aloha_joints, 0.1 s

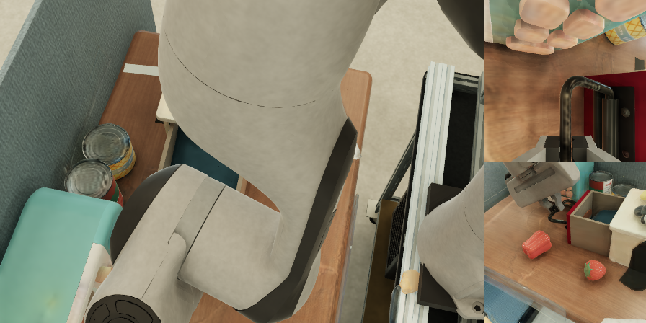R joints 12 21 10 -146 -57 139 117, 366 95 50, 3 -53 -85, 3 -84 53, 8. Camera 241 316 796, 10 -43 -89, -97 -22 0
[0.210, 0.358, 0.169, -2.540, -0.998, 2.418, 2.039, 0.11]

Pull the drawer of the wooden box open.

[0.208, 0.379, 0.168, -2.529, -0.992, 2.425, 2.036, 0.05]
